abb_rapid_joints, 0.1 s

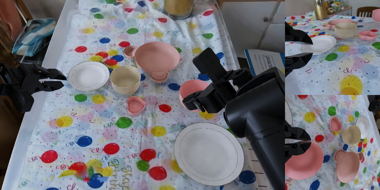R joints -13 -56 3 -112 -14 56 58, 493 -344 89, 44 44 -78, 75 -66 5, 3. L joints -54 40 -60 -79 -35 -20 -30, 605 69 63, 51 -62 -59, -33 49 -81, 22. Camera 16 -203 699, 64 0 -77, 0 -100 0
T_ROB_R: MoveAbsJ [-12.5,-55.7,2.6,-112.0,-14.2,56.2,57.9], vmax, fine, tool0;
T_ROB_R: g_MoveTo 3.4;
T_ROB_L: MoveAbsJ [-54.3,40.0,-60.0,-78.8,-35.0,-20.2,-30.3], vmax, fine, tool0;
T_ROB_L: g_MoveTo 21.8;

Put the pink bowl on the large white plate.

T_ROB_R: MoveAbsJ [-13.2,-56.1,2.2,-112.6,-14.4,56.8,58.2], vmax, fine, tool0;
T_ROB_R: g_MoveTo 0.0;
T_ROB_L: g_MoveTo 21.9;
